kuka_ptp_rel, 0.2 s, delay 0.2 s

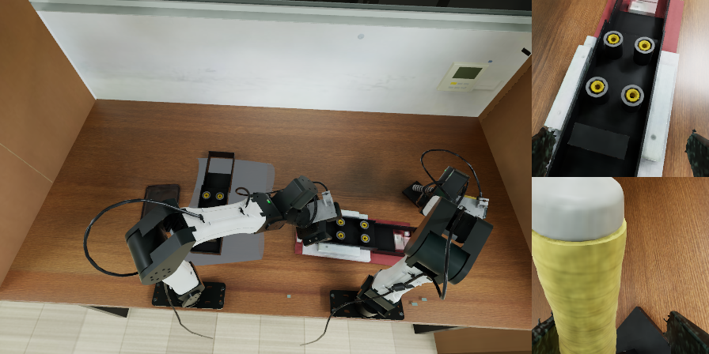R joints -35 94 44 9 23 65, 302 -538 110, 34 -73 -59, -81 8 -58, 60. L joints -56 88 52 -9 18 18, 190 -121 148, 13 -74 -66, -99 -16 -1, 85. Camera -145 38 925, 52 1 -85, 5 -100 2

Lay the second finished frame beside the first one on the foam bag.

R: PTP_REL {A1 3.23, A2 -7.82, A3 -1.54, A4 -7.15, A5 2.29, A6 2.18}
R: GRIP(71.7)
L: PTP_REL {A1 -0.21, A2 8.29, A3 10.66, A4 -13.73, A5 -2.57, A6 4.22}
L: GRIP(78.0)
